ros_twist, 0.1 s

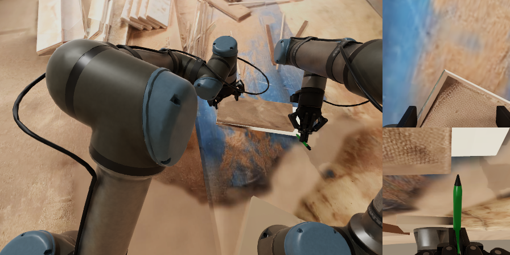R 344 -443 65, -81 15 -56, -19 -98 2, 7. L 548 -200 2, 6 -20 -98, 32 -93 21, 88. Camera -3 -1 743, 51 -6 -86, -4 -100 4

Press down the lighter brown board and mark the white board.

right_twist: {linear: {x: 0.029, y: 0.015, z: 0.031}, angular: {x: -0.06, y: -0.13, z: -0.16}}
right_gripper: {position: 0.000}
left_twist: {linear: {x: 0.018, y: -0.009, z: 0.029}, angular: {x: -0.03, y: -0.07, z: -0.01}}
left_gripper: {position: 0.088}
